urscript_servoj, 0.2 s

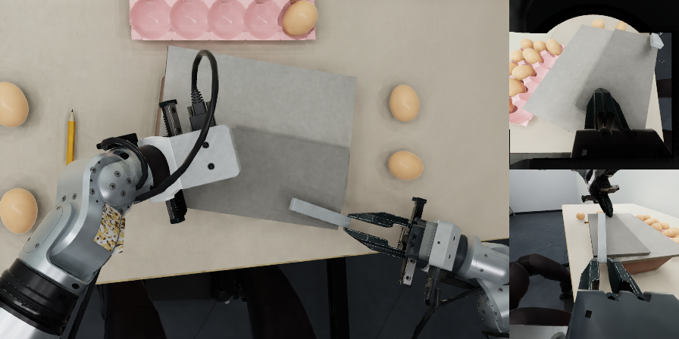R joints -9 -61 19 -3 47 -8 55, 243 -120 86, 27 91 -32, 96 -29 0, 14. L joints -67 63 -61 6 -53 23 -43, 331 54 91, 23 -76 -60, -96 -26 -2, 0. Camera 305 200 699, 1 -30 -95, 0 -95 30
servoj([-0.1625, -1.0569, 0.3274, -0.0469, 0.8166, -0.1456, 0.9517]) # right
rq_move(212) # right
servoj([-1.1612, 1.0976, -1.0644, 0.1020, -0.9236, 0.3949, -0.7506]) # left
rq_move(255) # left

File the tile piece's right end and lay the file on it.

servoj([-0.1080, -1.0797, 0.3424, -0.1050, 0.8059, -0.1361, 0.9368]) # right
rq_move(255) # right
servoj([-1.1528, 1.0902, -1.0792, 0.1049, -0.9230, 0.4115, -0.7536]) # left
